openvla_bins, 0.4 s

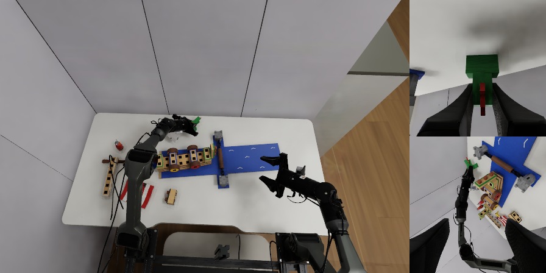R 215 116 854, -65 -26 72, 3 93 36, 74. L -64 -64 1226, 50 -10 86, -72 -60 35, 21. Camera 1089, 0 -48 -88

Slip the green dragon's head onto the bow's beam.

128 128 128 128 128 128 190 159 120 68 132 140 156 21
